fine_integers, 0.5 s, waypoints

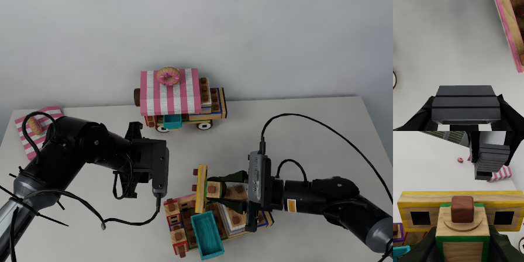R 235 -40 227, 27 90 -35, 91 -12 40, 31. L 295 99 232, 23 -34 -91, -96 8 -28, 38. Camera 14 15 800, 54 -3 -84, -5 -100 0
23541,-3974,22746,-14691,-17061,-14310,3107,29452,9870,23210,19976,-22691,6492,3839

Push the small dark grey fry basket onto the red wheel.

23543,-3978,22742,-14686,-17049,-14332,0,22478,-87,34301,13987,-21166,11464,0
